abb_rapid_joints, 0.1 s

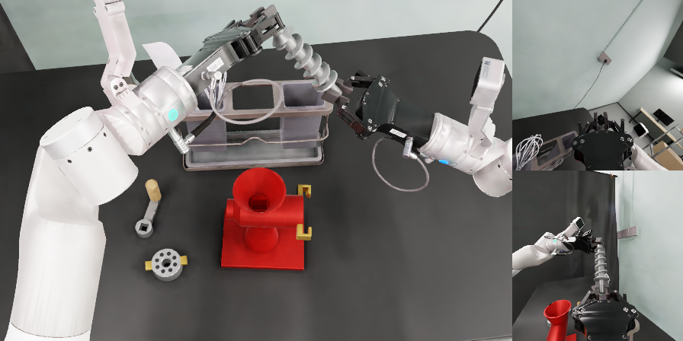R joints 32 38 -39 -69 59 -22 54, 529 -114 261, 41 87 27, 90 -43 3, 12. L joints -29 10 17 -99 -67 43 4, 566 -25 364, 66 -75 -1, -57 -51 65, 13. Camera 100 42 841, 49 -6 -87, -13 -99 0
T_ROB_R: MoveAbsJ [31.8,37.7,-39.2,-69.1,59.3,-22.5,53.9], vmax, fine, tool0;
T_ROB_R: g_MoveTo 12.0;
T_ROB_L: MoveAbsJ [-29.2,10.1,17.1,-98.8,-66.5,42.7,3.8], vmax, fine, tool0;
T_ROB_L: g_MoveTo 13.4;

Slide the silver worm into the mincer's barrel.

T_ROB_R: MoveAbsJ [31.8,37.5,-39.2,-68.9,59.2,-22.5,54.0], vmax, fine, tool0;
T_ROB_R: g_MoveTo 0.0;
T_ROB_L: MoveAbsJ [-29.1,10.1,17.2,-98.8,-66.5,42.6,3.7], vmax, fine, tool0;
T_ROB_L: g_MoveTo 36.9;
